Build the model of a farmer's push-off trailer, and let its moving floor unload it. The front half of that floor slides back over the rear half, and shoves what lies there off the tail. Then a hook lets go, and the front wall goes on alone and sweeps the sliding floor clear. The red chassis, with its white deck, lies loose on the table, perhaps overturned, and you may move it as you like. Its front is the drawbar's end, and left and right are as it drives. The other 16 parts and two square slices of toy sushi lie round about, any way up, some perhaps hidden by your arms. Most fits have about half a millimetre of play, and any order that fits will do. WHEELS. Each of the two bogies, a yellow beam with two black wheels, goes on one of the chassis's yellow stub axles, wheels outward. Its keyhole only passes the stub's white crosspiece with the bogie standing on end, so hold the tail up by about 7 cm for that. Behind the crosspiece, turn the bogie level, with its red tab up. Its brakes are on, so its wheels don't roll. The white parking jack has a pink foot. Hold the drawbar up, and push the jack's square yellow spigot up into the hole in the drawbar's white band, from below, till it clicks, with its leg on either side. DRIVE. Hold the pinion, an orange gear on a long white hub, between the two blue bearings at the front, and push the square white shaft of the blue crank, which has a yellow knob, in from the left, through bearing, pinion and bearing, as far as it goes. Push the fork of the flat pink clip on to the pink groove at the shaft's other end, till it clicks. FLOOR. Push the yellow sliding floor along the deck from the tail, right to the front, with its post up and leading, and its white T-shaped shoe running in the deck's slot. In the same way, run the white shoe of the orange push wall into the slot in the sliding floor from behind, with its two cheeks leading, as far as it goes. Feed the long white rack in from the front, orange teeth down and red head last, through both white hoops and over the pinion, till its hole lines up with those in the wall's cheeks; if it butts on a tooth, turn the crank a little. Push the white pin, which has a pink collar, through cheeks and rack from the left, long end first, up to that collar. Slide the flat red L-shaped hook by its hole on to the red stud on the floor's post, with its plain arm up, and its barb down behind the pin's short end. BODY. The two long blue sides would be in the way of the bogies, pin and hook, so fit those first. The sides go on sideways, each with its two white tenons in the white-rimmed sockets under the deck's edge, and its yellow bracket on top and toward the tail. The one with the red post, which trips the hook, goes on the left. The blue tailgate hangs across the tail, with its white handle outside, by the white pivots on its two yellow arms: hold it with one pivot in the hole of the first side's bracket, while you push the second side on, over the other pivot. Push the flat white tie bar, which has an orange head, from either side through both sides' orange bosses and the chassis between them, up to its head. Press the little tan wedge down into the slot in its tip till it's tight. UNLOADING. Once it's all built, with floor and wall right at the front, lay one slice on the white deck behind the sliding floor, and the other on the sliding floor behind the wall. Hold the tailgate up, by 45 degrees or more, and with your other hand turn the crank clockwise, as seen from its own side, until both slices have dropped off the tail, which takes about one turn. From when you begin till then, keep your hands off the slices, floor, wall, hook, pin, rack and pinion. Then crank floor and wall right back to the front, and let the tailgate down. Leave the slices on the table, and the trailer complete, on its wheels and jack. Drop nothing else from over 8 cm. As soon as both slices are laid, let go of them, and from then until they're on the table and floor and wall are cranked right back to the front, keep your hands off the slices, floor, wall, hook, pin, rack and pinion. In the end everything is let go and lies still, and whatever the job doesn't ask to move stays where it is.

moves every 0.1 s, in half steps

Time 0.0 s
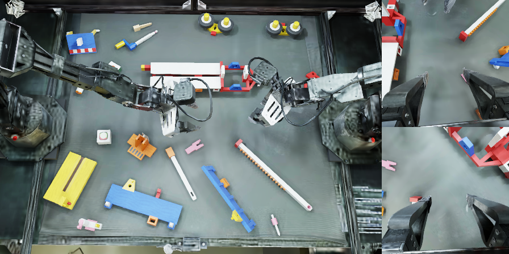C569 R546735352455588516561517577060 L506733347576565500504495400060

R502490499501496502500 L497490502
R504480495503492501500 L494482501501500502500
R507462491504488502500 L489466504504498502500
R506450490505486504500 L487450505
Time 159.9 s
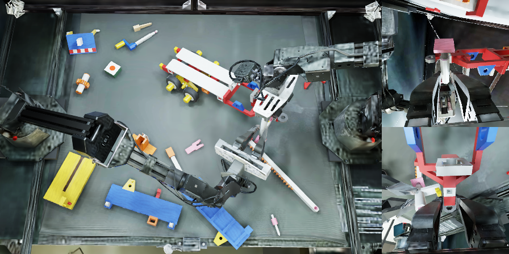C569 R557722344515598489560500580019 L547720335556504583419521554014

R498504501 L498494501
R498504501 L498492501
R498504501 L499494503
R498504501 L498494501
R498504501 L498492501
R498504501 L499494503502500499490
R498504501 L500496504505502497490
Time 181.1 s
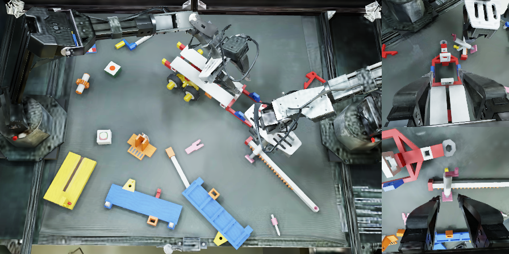C569 R549732327504600501567498426029 L536715361564559452440500420043

L507528491494500501500
L507528491495500503500
L505526492495500503500
L505526492495500503500
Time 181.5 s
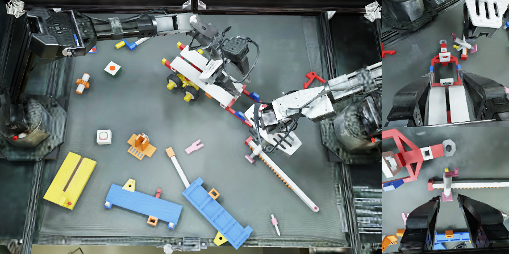C569 R549732327504600501567498426029 L536717361564559451440499420043

L505516492
L503510498
L503502498
L503500501
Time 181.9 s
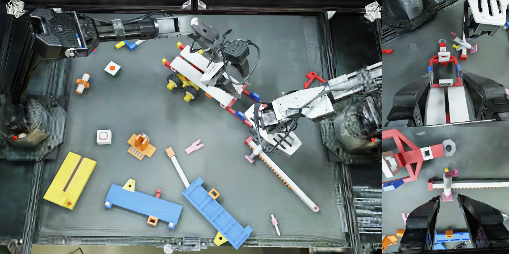C569 R549732327504600501567498426029 L537719360564559450440497420043

hold
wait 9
R499504498
R499510498498498501500
R496514498
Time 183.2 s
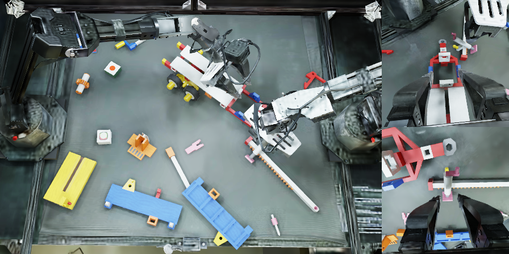C569 R548733326503600501568498426029 L537719360564559450440498420043

R499516498
R499518498
R497516499499498503500
R500518500
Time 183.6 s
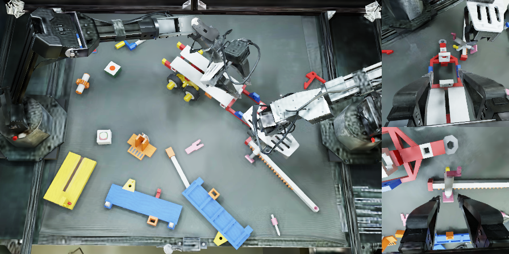C569 R548735326502600500568499427029 L537719360564559450440498420043

R502518499
R502518499
R502518499
R503516501
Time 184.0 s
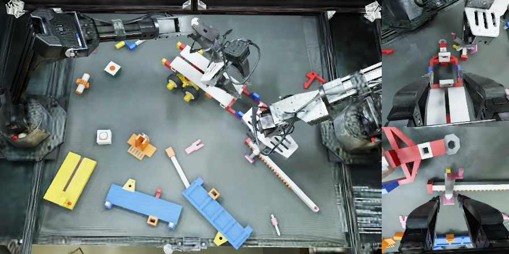C569 R547738326502600500568499427029 L537719360564559450440498420043

R504518500
R504518500
R503518501
R503520501
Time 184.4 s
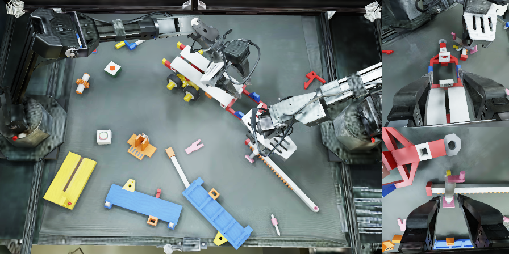C569 R548740326502600500568499427029 L537719360564559451440498420043

R503514501
R502506499
R504504500
R504504500
R504504500
hold
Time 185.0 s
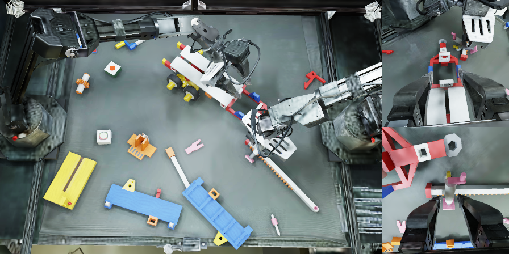C569 R548742326502600500568499427029 L537719360564559451440498420043

hold
hold
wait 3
R500500500500500500471
R500500500500500500471
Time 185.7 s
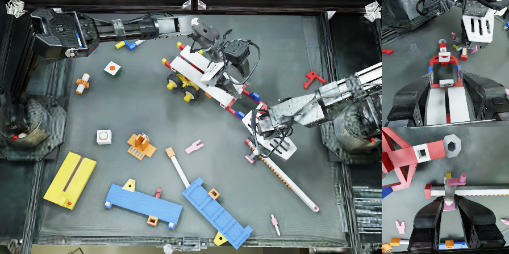C569 R548742326502600500568499427015 L537719360564559451440498420043

R500500500500500500485
R498498501500500500486
R497498499500500500486
R498498501500500500486
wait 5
R496498500
hold
R497490499 L506496494
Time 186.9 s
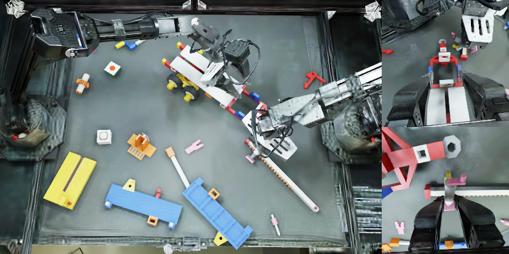C569 R548742326502600500569499427014 L537719360564559451440498420043

R497478499 L512492488
R497462499 L518502483
R496450500 L524512481
R494454501506498494490 L522526482
